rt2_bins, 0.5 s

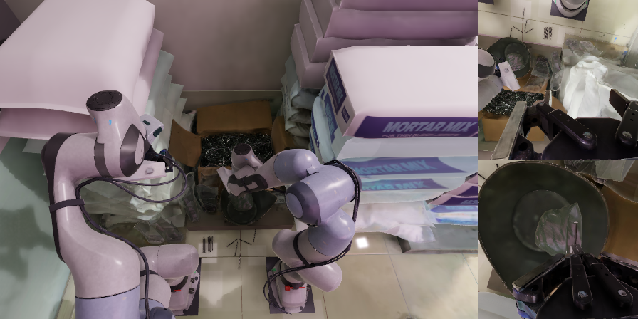R 404 -38 216, 0 1 -100, 90 44 0, 2. L 231 260 679, 8 1 -100, -17 99 0, 88. Camera -176 0 1379, 54 -3 -84, -2 -100 2

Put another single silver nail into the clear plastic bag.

0 132 127 113 128 128 127 255 128 128 128 128 128 128 0
